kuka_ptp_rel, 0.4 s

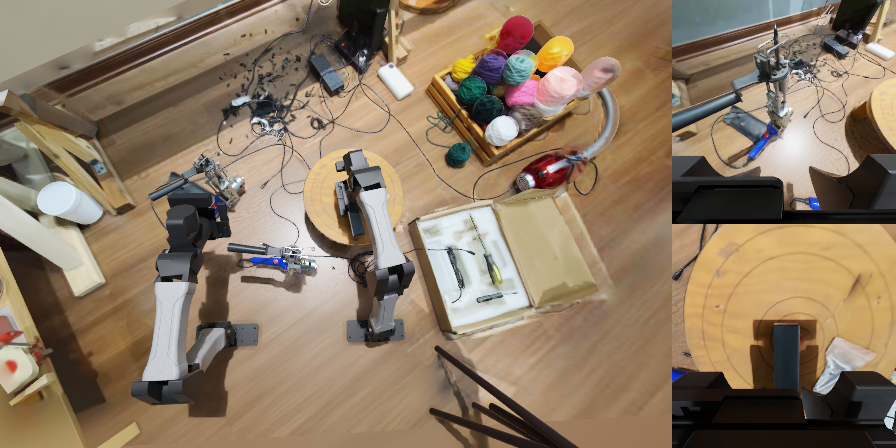R joints 13 121 124 -87 0 3, 371 -166 176, 12 2 -99, 17 -99 0, 54. L joints 0 72 70 -41 0 -1, 334 250 230, 74 0 -67, 1 -100 1, 73. Camera 107 -33 1079, 25 -8 -97, -2 -100 8

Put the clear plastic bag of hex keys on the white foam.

R: PTP_REL {A1 0.03, A2 -1.56, A3 0.18, A4 0.45, A5 -0.03, A6 0.10}
R: GRIP(53.6)
